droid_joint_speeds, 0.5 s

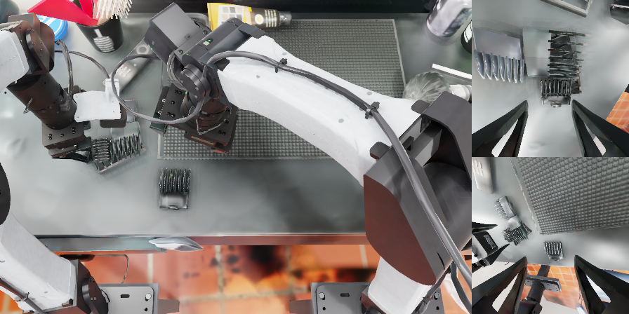R joints 44 108 85 -55 -13 59, 262 76 102, -1 31 -95, -23 -93 -30, 73. L joints 11 106 66 -58 6 87, 285 267 28, -11 -13 -99, -96 -23 13, 67. Camera 7 3 701, 34 -1 -94, -1 -100 1

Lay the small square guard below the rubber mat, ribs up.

[0.00, 0.00, 0.00, 0.00, 0.00, 0.00, 0.25, 0.00, 0.00, 0.00, 0.00, 0.00, 0.00, 0.32]
